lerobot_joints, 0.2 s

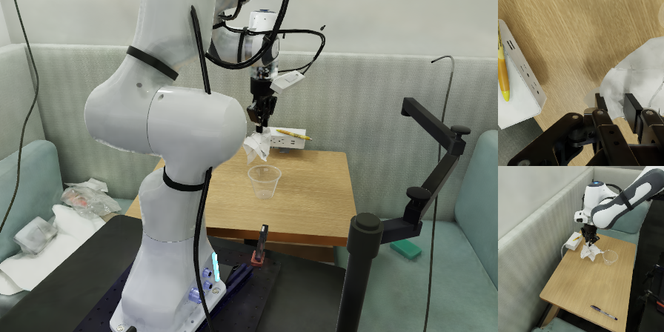R joints 2 26 0 -115 0 142 -73, 607 18 155, 0 0 -100, -96 29 0, 24. Camera -501 -299 679, 82 27 -50, 31 -95 0
{"j1.pos": 2.0, "j2.pos": 25.6, "j3.pos": -0.4, "j4.pos": -114.9, "j5.pos": 0.1, "j6.pos": 142.2, "j7.pos": -72.7, "grip.pos": 27}

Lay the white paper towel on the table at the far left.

{"j1.pos": 3.1, "j2.pos": 26.0, "j3.pos": -0.5, "j4.pos": -114.4, "j5.pos": 0.2, "j6.pos": 142.1, "j7.pos": -69.5, "grip.pos": 0}
